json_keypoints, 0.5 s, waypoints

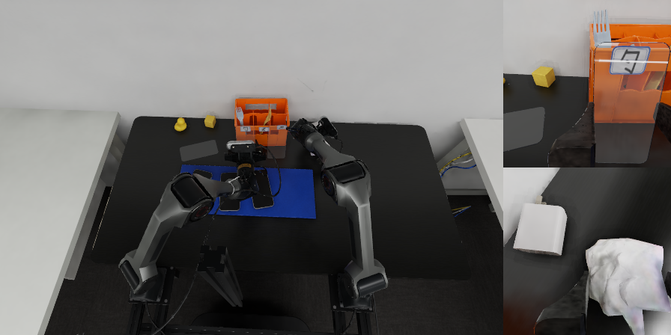R 482 -245 20, 25 -44 -86, -88 -48 -1, 84. L 469 36 70, 96 3 -29, 3 -100 1, 68. Camera -112 -9 921, 49 2 -87, 3 -100 0
{"right": {"points": [452.7, -191.5, 123.5, 528.1, -220.0, 20.5, 436.8, -269.4, 19.7]}, "left": {"points": [353.7, 32.5, 104.8, 470.2, -8.0, 70.8, 467.1, 80.4, 70.1]}}

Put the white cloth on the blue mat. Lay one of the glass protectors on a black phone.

{"right": {"points": [434.5, -177.9, 160.7, 506.8, -200.6, 55.1, 424.1, -256.2, 57.5]}, "left": {"points": [333.5, 57.0, 136.0, 446.5, 15.2, 95.5, 446.4, 99.0, 95.5]}}
